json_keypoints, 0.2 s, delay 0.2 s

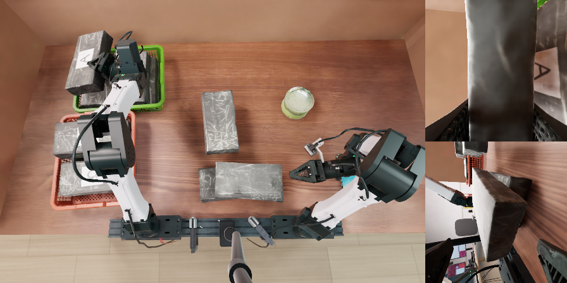R 159 -221 102, -9 94 -33, 13 -32 -94, 88. L 511 431 193, 34 90 -29, -5 -29 -96, 47. Camera 15 26 913, 31 2 -95, 0 -100 -2
{"right": {"points": [170.2, -333.8, 141.7, 152.0, -203.9, 152.2, 165.6, -238.5, 51.2]}, "left": {"points": [470.8, 323.8, 227.7, 509.4, 421.7, 160.8, 513.0, 441.1, 225.3]}}

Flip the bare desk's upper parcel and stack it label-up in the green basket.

{"right": {"points": [168.9, -335.6, 138.2, 154.6, -205.5, 152.7, 158.9, -238.6, 49.8]}, "left": {"points": [473.5, 323.7, 221.6, 505.8, 431.7, 179.0, 505.6, 437.9, 200.4]}}
